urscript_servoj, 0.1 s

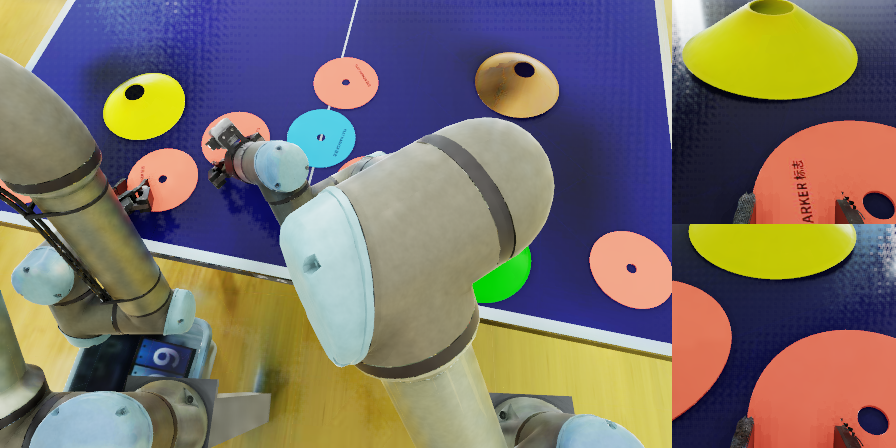R joints 124 -45 104 -195 -78 -193, 524 272 11, 47 55 -69, 78 -62 3, 45. L joints 92 -42 152 -255 -90 -182, 451 457 10, 82 3 -58, 6 -100 3, 45. Camera 79 -2 756, 37 4 -93, 4 -100 -2
servoj([2.1574, -0.7773, 1.8134, -3.3993, -1.3656, -3.3731]) # right
rq_move(123) # right
servoj([1.6102, -0.7327, 2.6474, -4.4451, -1.5702, -3.1679]) # left
rq_move(124) # left

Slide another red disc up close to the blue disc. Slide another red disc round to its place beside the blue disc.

servoj([2.1529, -0.7632, 1.7854, -3.3826, -1.3838, -3.3574]) # right
rq_move(124) # right
servoj([1.5806, -0.7276, 2.6377, -4.4415, -1.5687, -3.1713]) # left
rq_move(123) # left
